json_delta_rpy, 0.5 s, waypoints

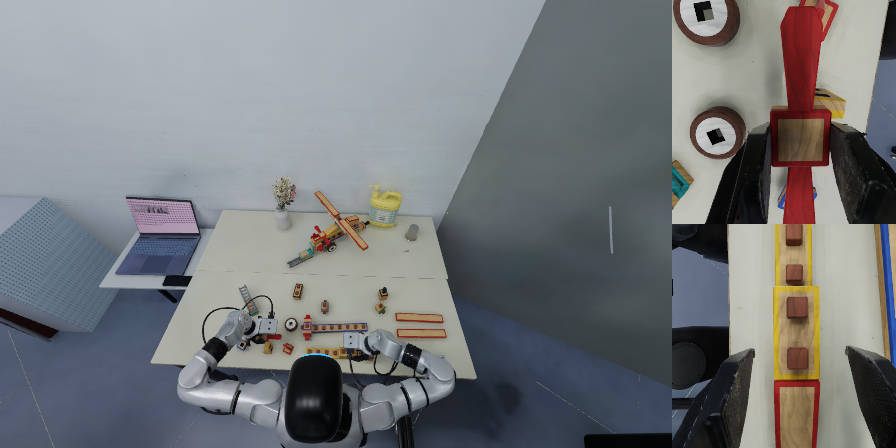R 189 -93 75, 2 50 -87, 100 -2 1, 51. L 219 232 96, 0 -26 -97, -100 -5 2, 31. Camera -57 -44 1066, 65 2 -76, 3 -100 -1

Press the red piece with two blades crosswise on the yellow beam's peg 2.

{"right": {"rotation": {"roll": 0.0, "pitch": 0.1, "yaw": 0.0}, "grip": 0.63}, "left": {"position": {"x": -9.2, "y": -77.9, "z": 2.5}, "rotation": {"roll": -0.1, "pitch": -1.0, "yaw": -37.1}, "grip": 0.00}}
